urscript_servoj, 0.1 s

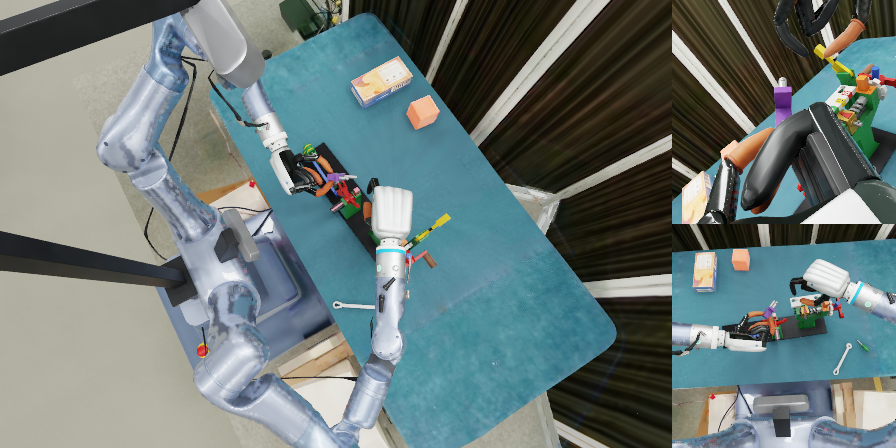R joints 19 -79 80 -108 145 21 118, 376 -57 332, -36 73 -58, 57 67 48, 18, tips -34 96 111, -58 113 138, -43 77 79, -57 76 66, -73 78 56. L joints -100 -59 50 -104 -70 -87 -77, 335 37 309, 87 -41 -28, -49 -74 -46, 14, tips 11 97 114, 35 117 140, 30 83 80, 44 81 69, 59 84 56. Camera 197 -224 1051, 12 20 -97, 87 -50 0
servoj([0.3298, -1.3792, 1.3948, -1.8769, 2.5249, 0.3734, 2.0602]) # right
rq_move(209) # right
set_thumb([-0.034, 0.096, 0.111]) # right
set_index([-0.058, 0.113, 0.138]) # right
set_middle([-0.043, 0.077, 0.079]) # right
set_ring([-0.057, 0.076, 0.066]) # right
set_little([-0.073, 0.078, 0.056]) # right
servoj([-1.7427, -1.0291, 0.8644, -1.8165, -1.2298, -1.5211, -1.3447]) # left
rq_move(220) # left
set_thumb([0.011, 0.097, 0.114]) # left
set_index([0.035, 0.117, 0.140]) # left
set_middle([0.030, 0.083, 0.080]) # left
set_ring([0.044, 0.081, 0.069]) # left
set_little([0.059, 0.084, 0.056]) # left

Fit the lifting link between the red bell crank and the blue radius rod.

servoj([0.2099, -1.3393, 1.4520, -1.9353, 2.5455, 0.3787, 2.0678]) # right
rq_move(197) # right
set_thumb([-0.034, 0.096, 0.110]) # right
set_index([-0.058, 0.112, 0.138]) # right
servoj([-1.6315, -1.0301, 0.8818, -1.8873, -1.2366, -1.5318, -1.2600]) # left
rq_move(255) # left
